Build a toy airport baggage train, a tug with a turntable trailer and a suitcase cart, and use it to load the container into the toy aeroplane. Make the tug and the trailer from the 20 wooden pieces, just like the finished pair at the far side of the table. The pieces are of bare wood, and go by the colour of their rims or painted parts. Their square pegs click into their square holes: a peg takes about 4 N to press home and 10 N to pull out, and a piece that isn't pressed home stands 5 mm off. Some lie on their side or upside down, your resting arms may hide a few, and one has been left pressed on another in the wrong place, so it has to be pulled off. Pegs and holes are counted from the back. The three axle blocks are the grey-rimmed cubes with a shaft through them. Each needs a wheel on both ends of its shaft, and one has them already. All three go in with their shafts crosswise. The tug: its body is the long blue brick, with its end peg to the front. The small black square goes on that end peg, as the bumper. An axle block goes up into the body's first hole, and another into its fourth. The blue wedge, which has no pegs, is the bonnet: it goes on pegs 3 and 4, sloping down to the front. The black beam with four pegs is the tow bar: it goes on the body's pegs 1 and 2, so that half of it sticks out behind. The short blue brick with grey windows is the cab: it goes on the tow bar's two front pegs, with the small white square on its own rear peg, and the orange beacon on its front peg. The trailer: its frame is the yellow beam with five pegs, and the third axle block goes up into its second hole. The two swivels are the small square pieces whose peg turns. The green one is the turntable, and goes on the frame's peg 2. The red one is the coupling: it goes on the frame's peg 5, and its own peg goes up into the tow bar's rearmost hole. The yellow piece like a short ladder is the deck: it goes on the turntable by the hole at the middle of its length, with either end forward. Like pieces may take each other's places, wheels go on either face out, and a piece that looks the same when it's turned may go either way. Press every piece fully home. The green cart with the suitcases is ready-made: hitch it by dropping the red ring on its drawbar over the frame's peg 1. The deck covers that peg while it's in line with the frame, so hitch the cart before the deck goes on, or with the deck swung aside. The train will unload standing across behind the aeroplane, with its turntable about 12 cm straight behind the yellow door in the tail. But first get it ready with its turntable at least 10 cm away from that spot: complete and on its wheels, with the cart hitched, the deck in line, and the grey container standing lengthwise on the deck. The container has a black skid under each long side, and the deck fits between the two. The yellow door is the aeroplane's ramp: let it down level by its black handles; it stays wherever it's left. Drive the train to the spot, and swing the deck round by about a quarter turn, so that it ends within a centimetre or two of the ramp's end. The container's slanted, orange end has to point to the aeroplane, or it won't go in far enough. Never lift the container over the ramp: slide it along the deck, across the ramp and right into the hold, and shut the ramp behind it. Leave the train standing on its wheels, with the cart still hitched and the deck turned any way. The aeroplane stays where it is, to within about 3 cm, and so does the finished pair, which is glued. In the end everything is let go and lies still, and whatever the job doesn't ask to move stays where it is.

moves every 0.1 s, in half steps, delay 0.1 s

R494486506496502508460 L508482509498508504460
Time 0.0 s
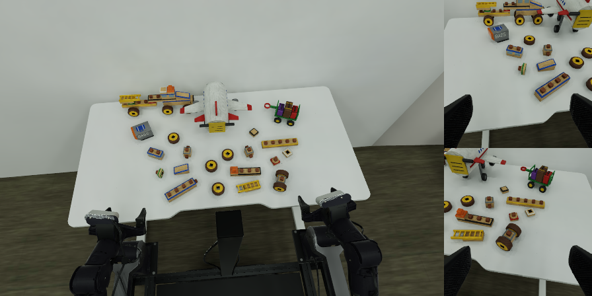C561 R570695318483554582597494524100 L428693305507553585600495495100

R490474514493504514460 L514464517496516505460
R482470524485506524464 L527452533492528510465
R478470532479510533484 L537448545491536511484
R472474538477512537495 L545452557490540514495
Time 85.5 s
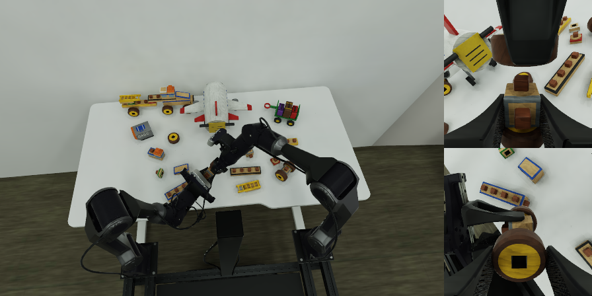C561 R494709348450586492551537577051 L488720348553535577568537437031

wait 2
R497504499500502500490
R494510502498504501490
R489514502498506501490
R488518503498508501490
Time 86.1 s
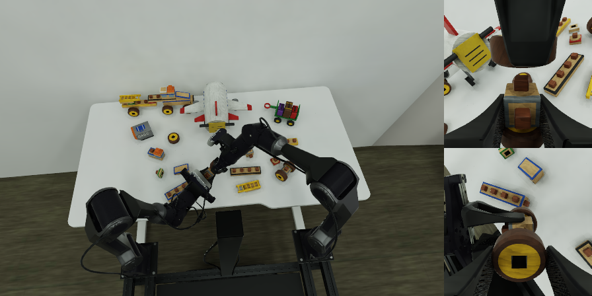C561 R494709348450586492552537577051 L488720347553535577569536437031

R490520499497506499490
R492524498
R494522494
R494520494
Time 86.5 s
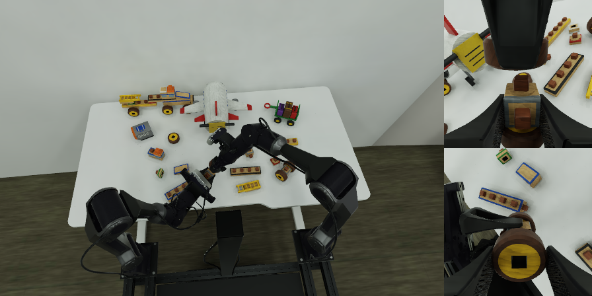C561 R493710349449586494553538576051 L488720348553535577569536437031

R496518493
R497518495
R497518495
R497516495
R497514495
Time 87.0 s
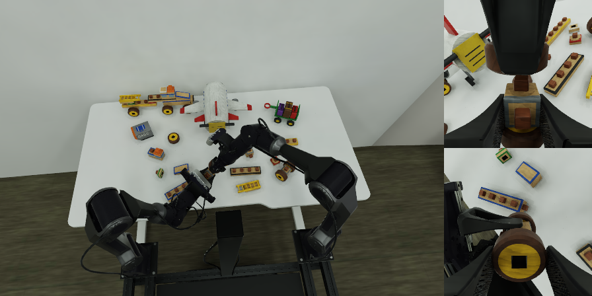C561 R493711349449586493554538576051 L488720348553535577569536437031

R498508497
hold
hold
hold
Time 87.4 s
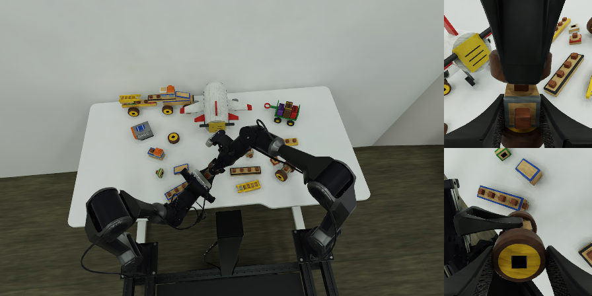C561 R492712349449586493554538575051 L488720348553535577569536437031

hold
R503500501
R506500501
R503504501
R497506499
R494508499
R494508502
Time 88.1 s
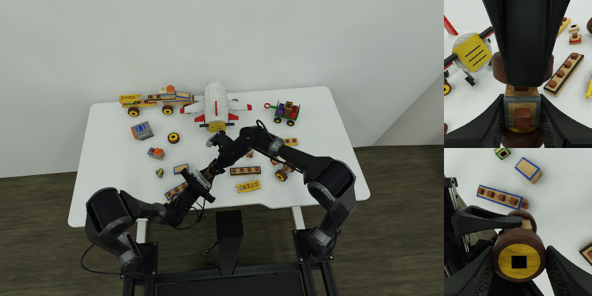C561 R492713349450586493554538575051 L488720348553535577569536437031

R496506501
R497504499
hold
hold
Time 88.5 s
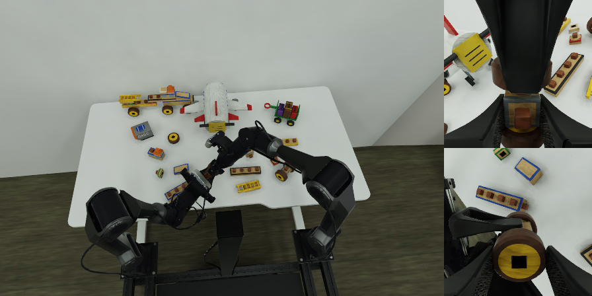C561 R492714349449586493555538574051 L488720347553535577569536437031

hold
R499508498 L504490502503502498490
R498514494499498498490 L509480503505502497490
R499514496 L508480502505502497490
R498516494 L511474505506502494490
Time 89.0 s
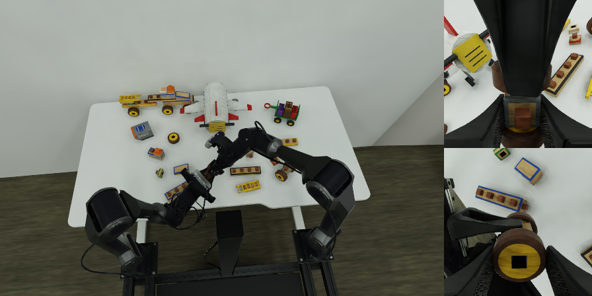C561 R491714349449586493555538575051 L488720348553535577569536437031

R497522492497498495490 L513468506509502492490
R497524492495498496490 L516462506511502491490
R497520492 L516462506511502491490
R499522491495498496490 L517456508512502490490
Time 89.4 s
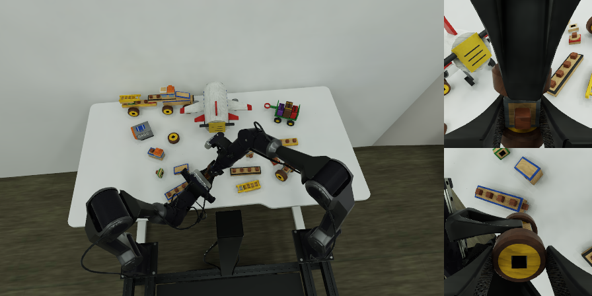C561 R491715348449586493555538574051 L488720347553535577568536437031

R499524488497498495490 L518452509514502488490
R499528488496498493490 L521446510514502486490
R499530488494498494490 L521444510514502486490
R499528488494498494490 L521444510514502486490
R499526488494498494490 L523444509514502486490
R499526488496498493490 L523442509516504485490
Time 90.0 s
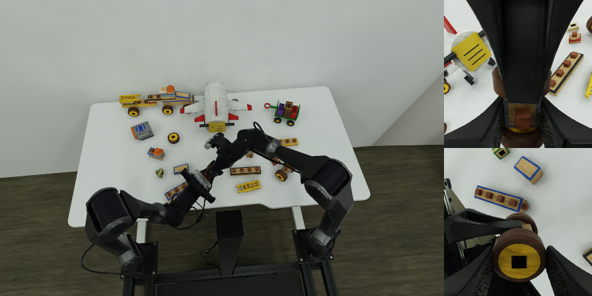C561 R491716348449586493555539574051 L488720347552536577569536437031

R499526488496498493490 L523442509517504486490
R501526487496498493490 L521444510516502487490
R501526487496496493490 L521446510516502487490
R501528487496496493490 L520450508514502488490
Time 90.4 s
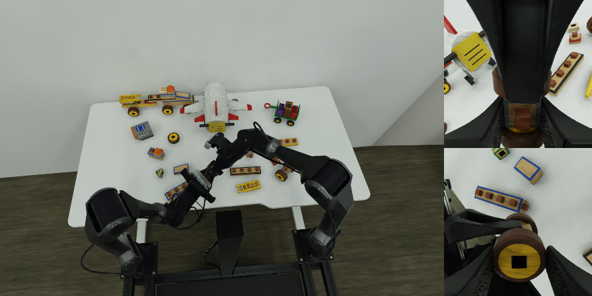C561 R491716349449586493555539574051 L488720348552536577569536437031

R498528487496496493490 L520452508513502487490
R500528486494496494490 L520452508514504486490
R501512494498498497490 L504480507508500494490
R504494502502500499490 L490506507501498502490
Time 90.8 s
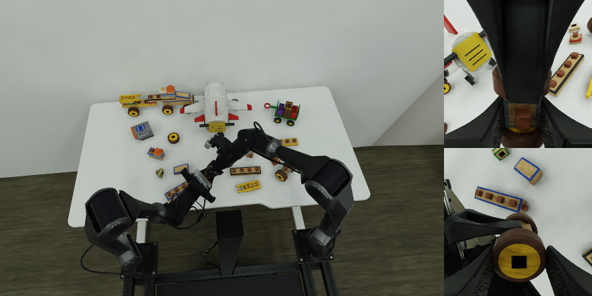C561 R491715349449586493555539574051 L488720348552536577569536437031

R504494502 L490508507
R525486520503506498490 L490508507501498502514
R548480533505514497490 L491512504498498501513
R550482532504514495490 L491516501495498503510
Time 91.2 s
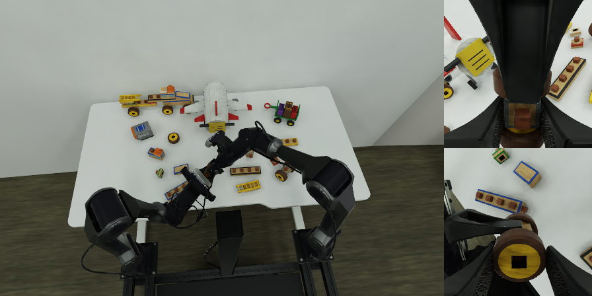C561 R492714350448585495556538574051 L488717349553531579569537438037

R561480541508516494490 L476528478489498509500
R570480545512518492490 L462534460486498512500
R579476551514520493490 L451540448484498515500
R561478541514516496490 L449554455482496519500
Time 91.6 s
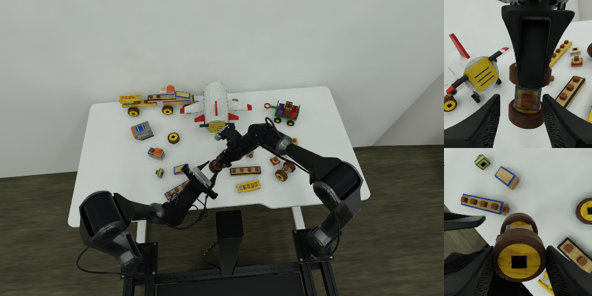C561 R501711356451587503563534570051 L490710347556524579571536439043

R558468541513514498490 L458572473473498525500
R562458543514512500490 L465586487466500528500
R572450548516512502490 L470594491458502530500
R555462533512506499490 L475586490464502526500
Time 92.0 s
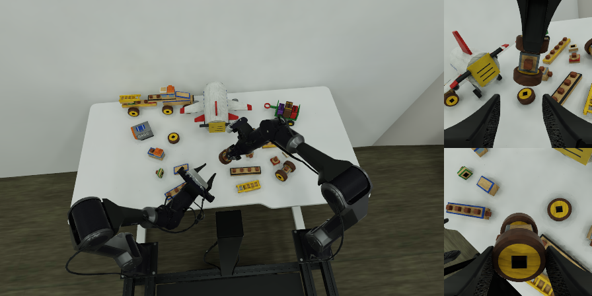C561 R510707363452587512569530566051 L487710345555528578570535438043

R549494535505510497490 L475596488458504530507
R549520542500516493490 L472608490449506536507
R539518534500514493490 L463616488441508541500
R527512523501510494490 L455618482438510544500
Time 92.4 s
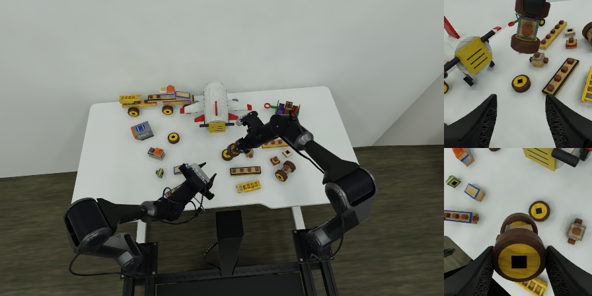C561 R517707368453587517573528562051 L487715348554543573567530432049

R515502512502506496490 L442612478438510544500
R511498509 L433606475438508544500
R510498508 L437602453440508540500
R510498508 L445602431442508536500
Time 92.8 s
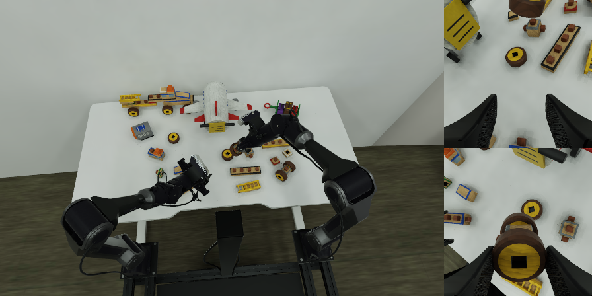C561 R518708369455588517575527560051 L482722351548565559560525424049

R507496507 L439592437444506535500
R506496506 L427580455447500535500
R502496503 L411574460446498538500
L405578450442498539500
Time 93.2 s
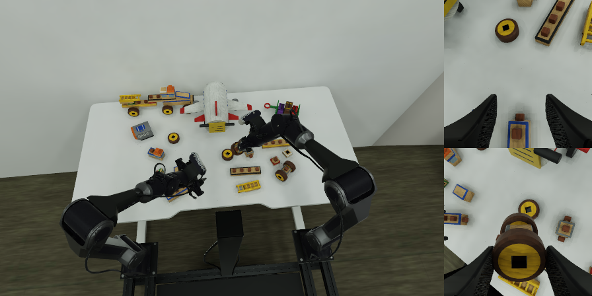C561 R519708370456588518576526560051 L477726350541579546555519418049

L425576444449500531500
L430572438449500529500
L434566436450500526500
L434564436450500526500
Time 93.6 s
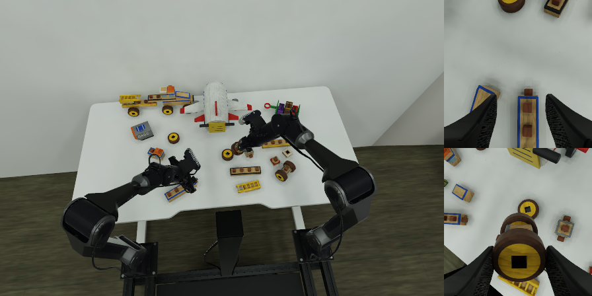C561 R519708370456588518576525560051 L469728350532588535554513417049

L439562437455500523500
L446562437458500520500
L452560438460500519500
L455558439460500519500
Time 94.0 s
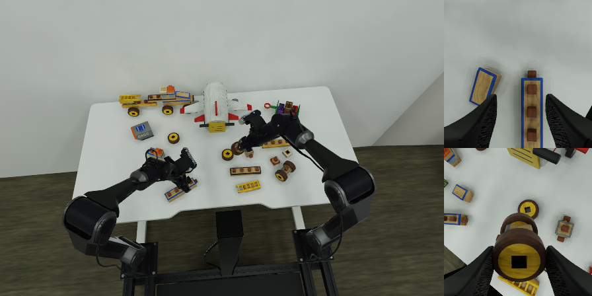C561 R519708370456588519576525560051 L464730349526593527554509416049

L455558439461498516500
L456556438461498516500
L456556438461498516500
L462552439464500514500
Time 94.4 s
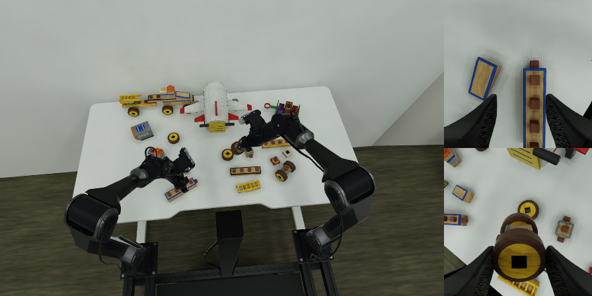C561 R519708370456588519576525560051 L461731349522595522554507416049

L468550440466500513500
L472548439469500511500
L473546441469500511500
L473546441469500511500
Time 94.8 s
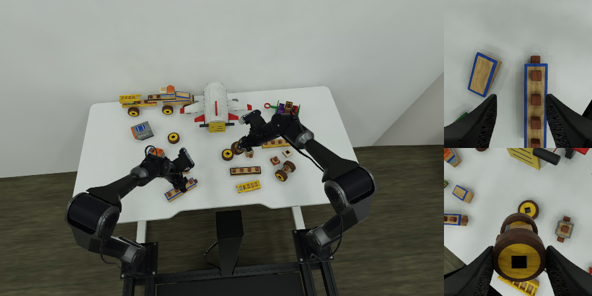C561 R519708370456588519576525560051 L460732349521596520554506416049

L473546441469498511500
L476538446474500508500
L482526459480500506500
L491514475488500503500
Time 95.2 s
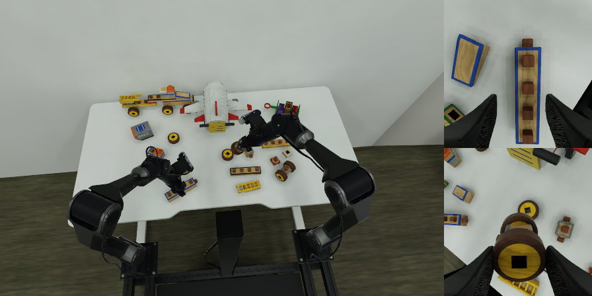C561 R519708370456588519576525560051 L458736344517598511554500416049

L498506489
L501502497
hold
hold
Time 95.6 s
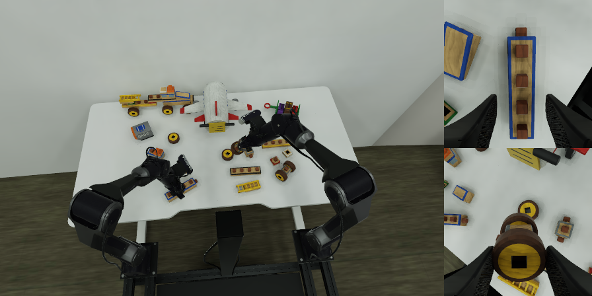C561 R519708370456588519576525560051 L457737342516598507554497416049

hold
L502516499
L502530499
L503534501502502499500
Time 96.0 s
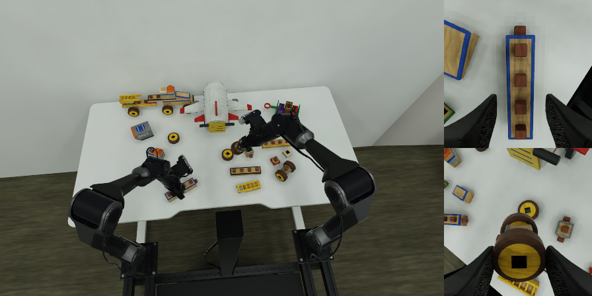C561 R519708370456588519576525560051 L457739341516599506554496416049

L503522505
L506518508506502498500
L507516510
L507518510
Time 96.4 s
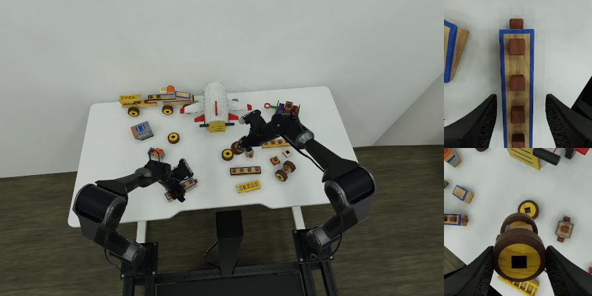C561 R519708370456588519576525560051 L457743340516599506554496416049

L507516510
L506516508
L507516507
L507512507
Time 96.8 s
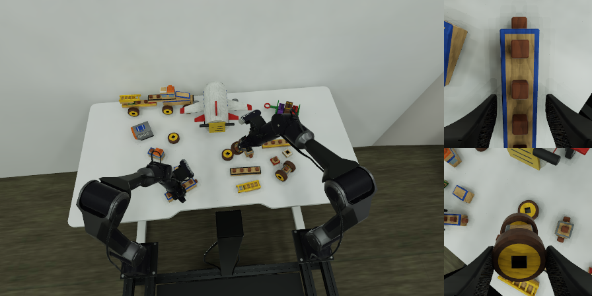C561 R519708370456588519576525560051 L457746341516599506554497416049

L506506506
L506502506
L506500506
L506500506
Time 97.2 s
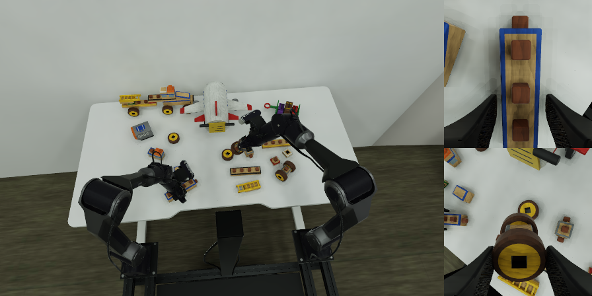C561 R519708370456588519576525560051 L457748341516599506554497416049

L506498506503502498460
L505498504503502498460
L502498503502502499465
L501498502502500499470
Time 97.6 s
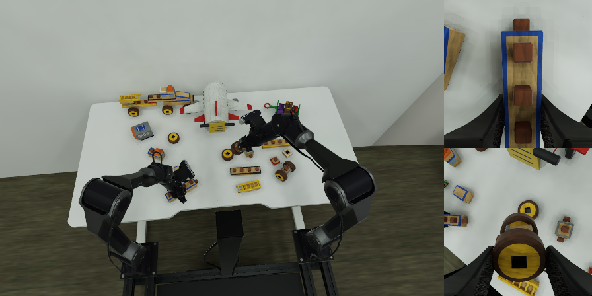C561 R519708370456588519576525560051 L458748342517598507554497416031

L501500502502500499470
L501500502500500500470
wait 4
L503472501502498499490
L503446501502498496490
R489494495502506506490 L518426502504490488490
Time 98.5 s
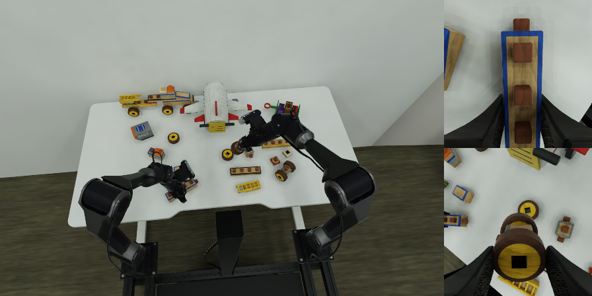C561 R519708370456588519576525560051 L458746342517598508554497416031

R478488488505510511490 L534416504507484478490
R477490487505510511490 L532434505507484481490
R468494480504516517490 L539434505506482477490
R463496477504524521490 L545428504506480472490
